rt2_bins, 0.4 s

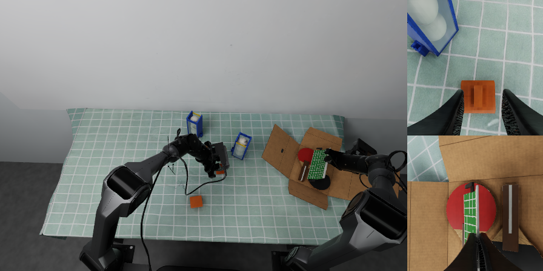R 365 -476 102, 48 19 -86, -37 -84 -39, 2. L 348 -60 63, 6 -57 -82, -99 -14 2, 35. Camera -7 -4 911, 50 1 -87, 3 -100 0

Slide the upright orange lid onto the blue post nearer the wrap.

0 128 127 123 129 129 127 255 129 127 127 128 128 128 166
